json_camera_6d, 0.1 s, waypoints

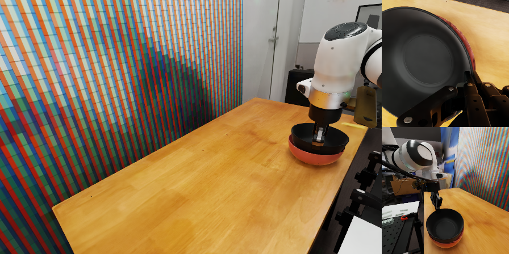R 389 58 635, 20 76 62, -50 62 -60, 5. Camera 454, -8 -89 -44
{"arm": {"position": [0.389, 0.058, 0.635], "rotation": [0.840, 0.188, -0.509, -0.503, 0.622, -0.600], "gripper": 0.005}}

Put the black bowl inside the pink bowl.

{"arm": {"position": [0.383, 0.066, 0.643], "rotation": [0.824, 0.198, -0.532, -0.527, 0.615, -0.587], "gripper": 0.000}}
